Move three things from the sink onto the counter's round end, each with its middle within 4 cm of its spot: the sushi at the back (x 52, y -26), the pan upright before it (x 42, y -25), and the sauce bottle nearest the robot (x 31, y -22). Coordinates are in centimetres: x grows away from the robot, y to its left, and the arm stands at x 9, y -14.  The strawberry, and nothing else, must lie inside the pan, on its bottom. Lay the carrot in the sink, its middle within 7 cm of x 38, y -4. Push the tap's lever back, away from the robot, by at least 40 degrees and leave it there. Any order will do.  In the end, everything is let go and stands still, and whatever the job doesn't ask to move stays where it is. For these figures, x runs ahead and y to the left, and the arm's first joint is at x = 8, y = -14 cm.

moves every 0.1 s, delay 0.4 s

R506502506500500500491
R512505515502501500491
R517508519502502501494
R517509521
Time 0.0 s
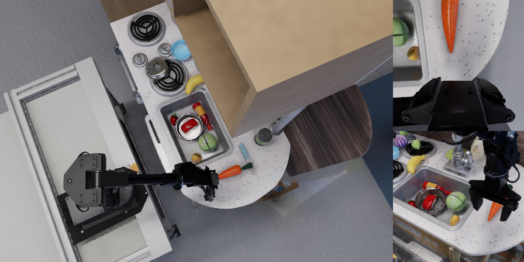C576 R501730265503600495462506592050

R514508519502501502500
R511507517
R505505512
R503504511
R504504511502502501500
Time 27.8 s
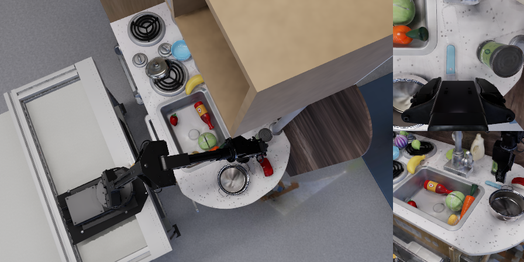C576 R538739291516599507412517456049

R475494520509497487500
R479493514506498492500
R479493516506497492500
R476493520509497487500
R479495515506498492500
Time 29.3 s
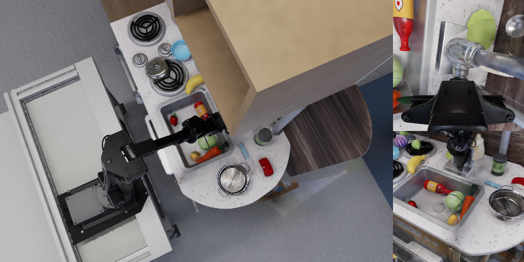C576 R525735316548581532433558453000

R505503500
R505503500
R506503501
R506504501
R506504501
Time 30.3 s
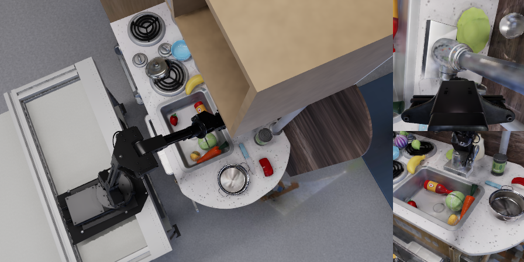C576 R530735319547582532433557453000

R504504500
R504504500
R504504500
R504504500
R504504500
R504504500
R504504500
R504504500
R501501498
R498498497
R491495496
R484493493
R475492488
R470491486
R478493490
R477500500502503499537
R471507505501505499537
R467510508500503500527
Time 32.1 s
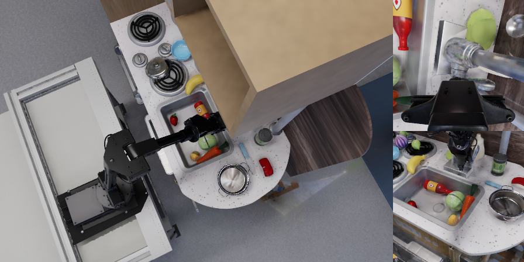C576 R524735315547583531433556452000

R474509513501503499508
R485505511501503498500
R485508514500503499500
R484512514500505499500
R483514514499504500500
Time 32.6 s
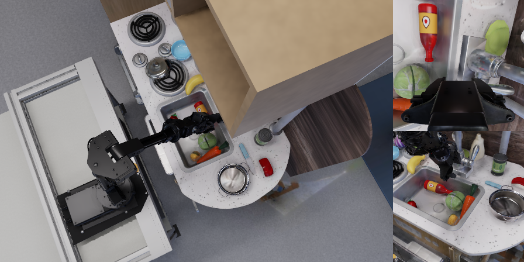C576 R511738316551582528431558457037

R488511507499503501500
R492508505499503500500
R493507505499504499500
R493507506499503500500
R494506505
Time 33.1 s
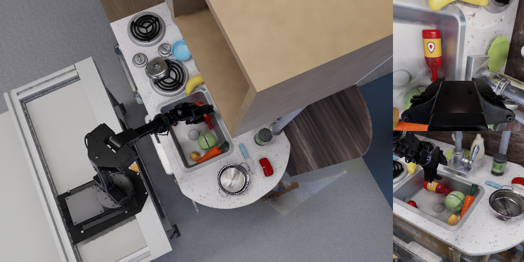C576 R504741324555579527431561462037

R496505503500503500500
R496504503500504499500
R496505503500503499500
R495505504
R498503502
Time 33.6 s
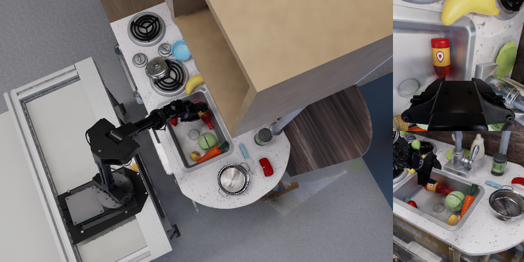C576 R501745326556580524430560462037

hold
R501499499501503500500
R501499499501503500500
hold
hold
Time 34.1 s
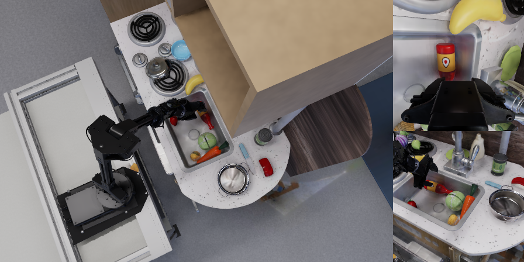C576 R498747327556580522430560462037

hold
hold
R497512505
R495524509
R497531510
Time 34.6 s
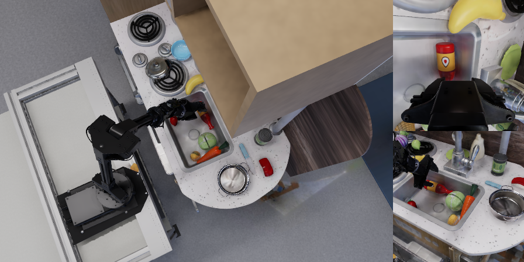C576 R498747327557579522429560464037

R503531509
R508525506
R510521503
R511515502
R508512501
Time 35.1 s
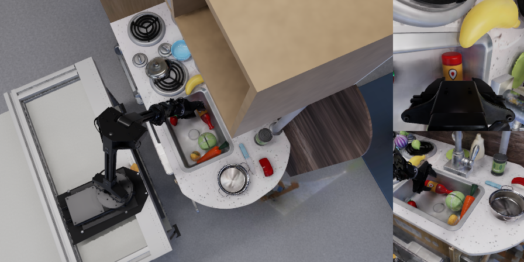C576 R498755331557579522429561466037

R506507499499501500463
R504503498499500500463
R503502498500500500468
R503501498500500500469
R503501498499500500469
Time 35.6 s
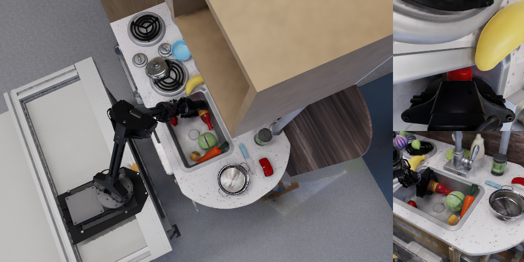C576 R500763334557579523429561464035

R498495496
R493489495
R491473494
R490459496
R492451499
